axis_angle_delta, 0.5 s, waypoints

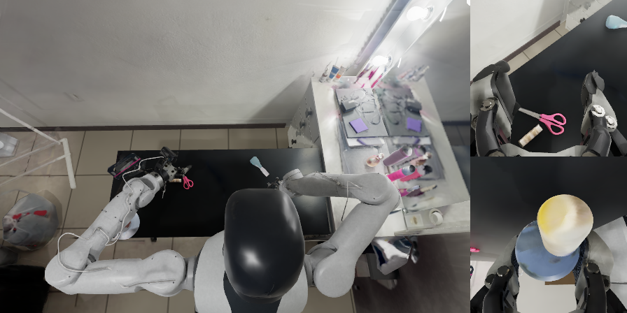R 265 -118 69, -20 41 -89, -90 -44 1, 56. L 441 270 232, 68 -57 -47, -64 -77 0, 70. Camera 67 42 1259, 36 -1 -93, -2 -100 0

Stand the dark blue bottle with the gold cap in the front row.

right position: 0.4 -0.3 2.6; rotation: -0.54 -0.71 0.45 2.1; gripper: 1.5
left position: 0.0 0.0 0.0; rotation: -0.53 -0.10 -0.84 0.1; gripper: 7.0
